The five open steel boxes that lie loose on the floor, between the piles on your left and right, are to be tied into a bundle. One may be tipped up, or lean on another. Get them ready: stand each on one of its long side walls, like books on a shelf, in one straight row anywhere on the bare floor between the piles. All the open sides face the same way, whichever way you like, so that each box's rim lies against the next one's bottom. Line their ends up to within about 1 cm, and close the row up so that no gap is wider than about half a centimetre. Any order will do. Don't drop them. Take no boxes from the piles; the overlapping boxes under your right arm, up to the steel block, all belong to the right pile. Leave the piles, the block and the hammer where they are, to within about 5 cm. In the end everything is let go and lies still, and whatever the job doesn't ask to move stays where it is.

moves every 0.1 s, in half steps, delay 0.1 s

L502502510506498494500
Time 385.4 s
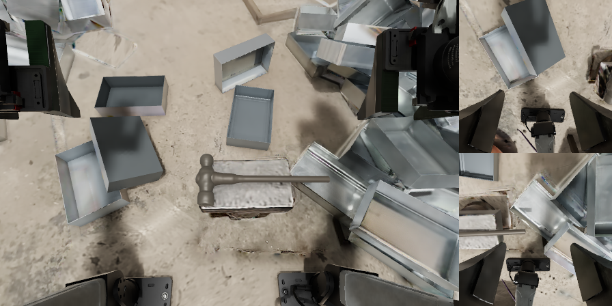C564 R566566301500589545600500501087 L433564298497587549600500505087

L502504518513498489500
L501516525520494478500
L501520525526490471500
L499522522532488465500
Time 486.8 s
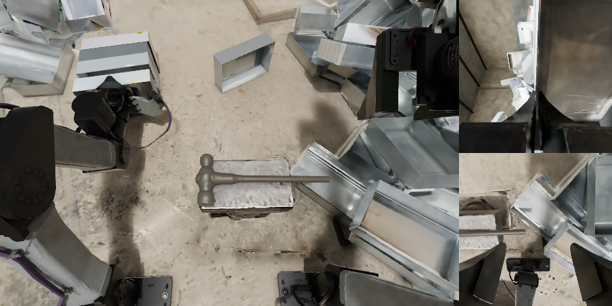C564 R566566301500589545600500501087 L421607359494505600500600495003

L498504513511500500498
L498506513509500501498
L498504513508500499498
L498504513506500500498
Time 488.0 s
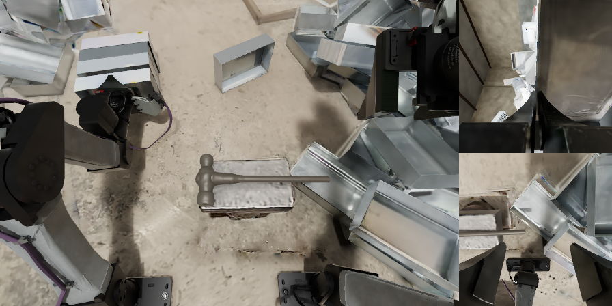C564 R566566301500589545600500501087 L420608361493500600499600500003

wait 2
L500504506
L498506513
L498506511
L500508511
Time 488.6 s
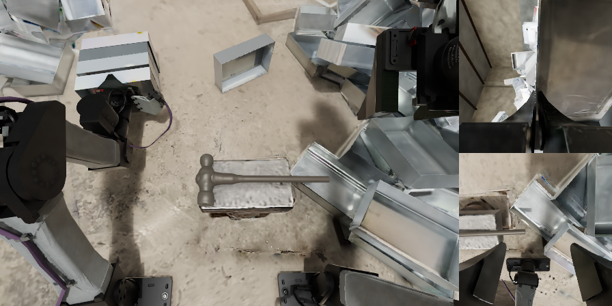C564 R566566301500589545600500501087 L420608362493499600499600501003

L500510511
L498510513
L498510513
L498510511
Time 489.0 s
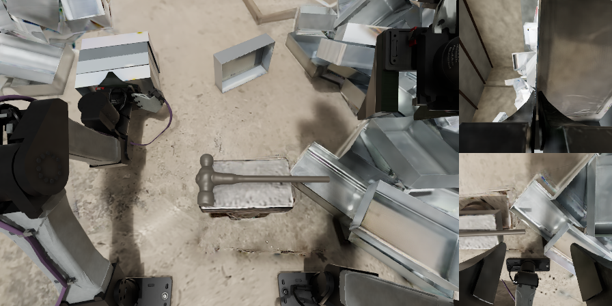C564 R566566301500589545600500501087 L420608364493498600499600502003

L498508513
L500508511
L499508509
L500508506
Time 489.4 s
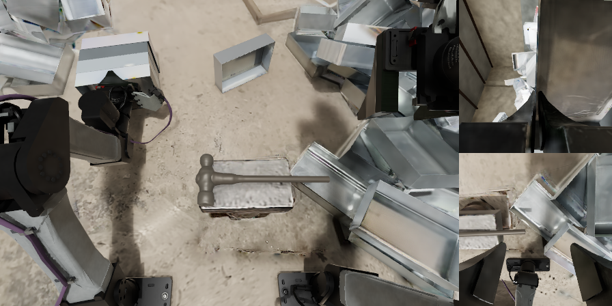C564 R566566301500589545600500501087 L419608365493498600499600502003

L500508506
L500508506
L500508506
L499508504
L501508502
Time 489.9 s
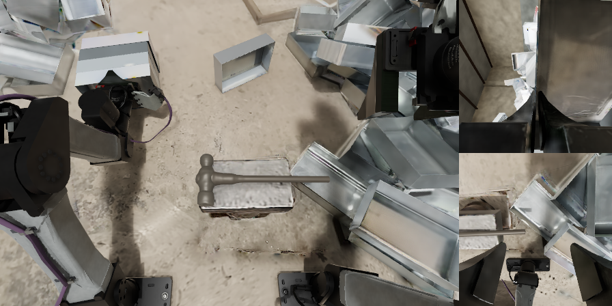C564 R566566301500589545600500501087 L419608365493498600499600502003

L503508501
L502508499
L502508499
L500508500497500499540
L500508500497500499540
L501512497496500499540
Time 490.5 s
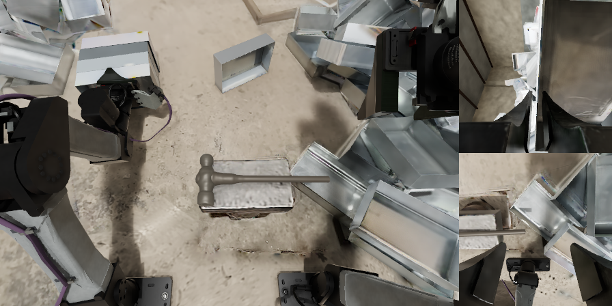C564 R566566301500589545600500501087 L419607366493497600499600503027

L501524491493500498527
L501524491493500498522
L501524491493500498510
L501524491493500498500
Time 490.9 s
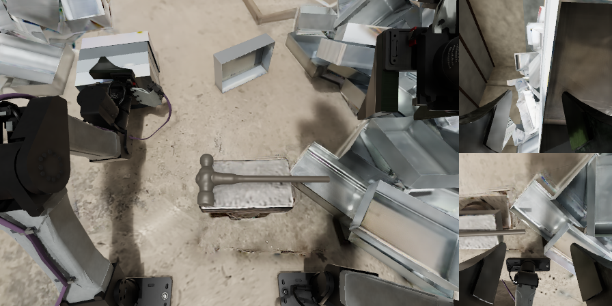C564 R566566301500589545600500501087 L419606367493496600499600504067

L502522493493500498500
L501516496
L501502485500500500500
L499492475504500501500
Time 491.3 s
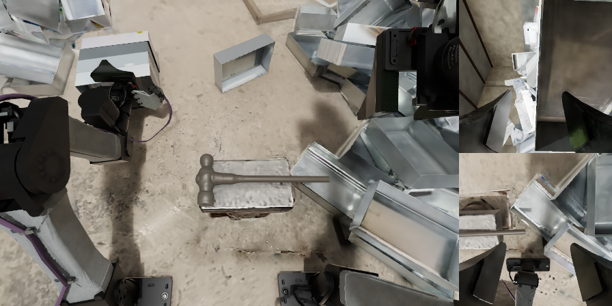C564 R566566301500589545600500501087 L419608366493498600499600502067

L503486454506500500500
L504466441513500502500
L504458428513500502500
L499442422516498503500
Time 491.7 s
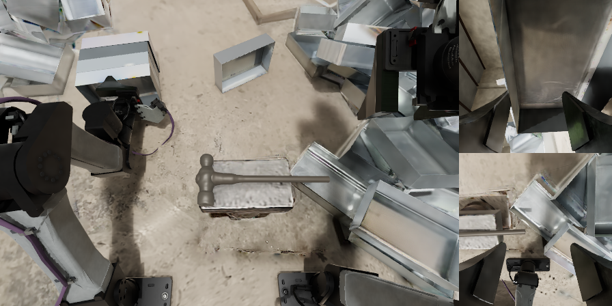C564 R566566301500589545600500501087 L420616359493505600500600495067

L495440444515498501500
L512438457508496499500
L532438465503496497500
L556432478499496496505
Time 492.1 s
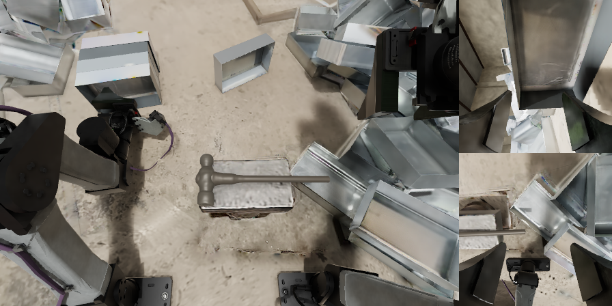C564 R566566301500589545600500501087 L422614348492507599500600493067

L571438497496498495505
L565454510494496494500
L559460517491494493500
L556450526495494493500
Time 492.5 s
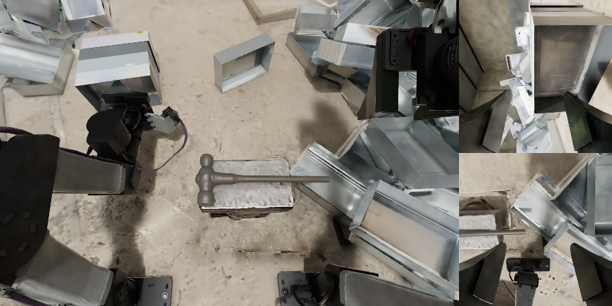C564 R566566301500589545600500501087 L433607346495508600500600492072

L559432534499496492500
L562428537501496491505
L562430537501496491505
L565434538499496492500
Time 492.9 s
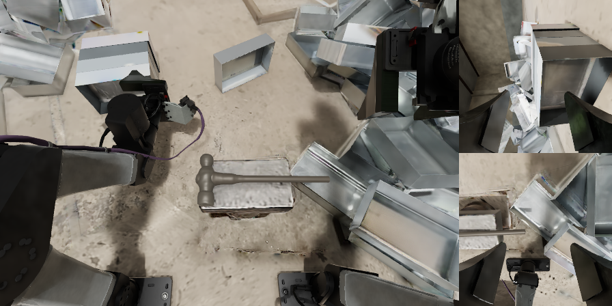C564 R566566301500589545600500501087 L446603351497513599501599487075

L566438536498496490500
L567440537498496490500
L568446535498496490500
L571456532496498489505
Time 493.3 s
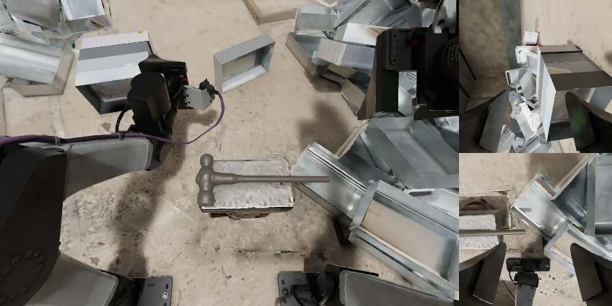C564 R566566301500589545600500501087 L458596357500514599503599486076

L575472530494498489505
L576486528490498491500
L579492524490498491500
L580492520490498489500
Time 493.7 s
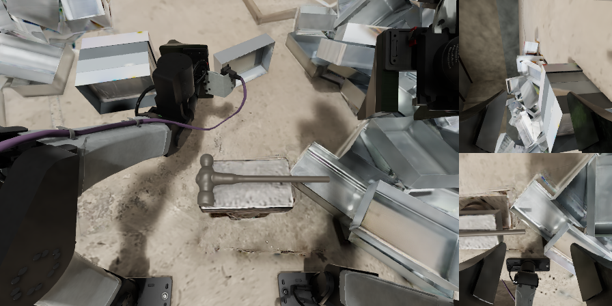C564 R566566301500589545600500501087 L472592362503516599506598484081

L581490517491498488500
L582496519491498488500
L582502521493498488500
L580506522494498489500
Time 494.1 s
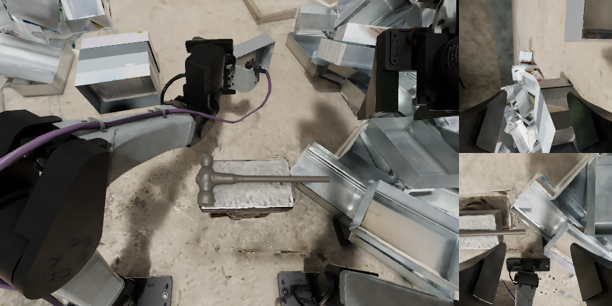C564 R566566301500589545600500501087 L486592365506520598509597480081

L577514523494498489500
L573514527494498489500
L567514527496498489500
L547506519498498490500
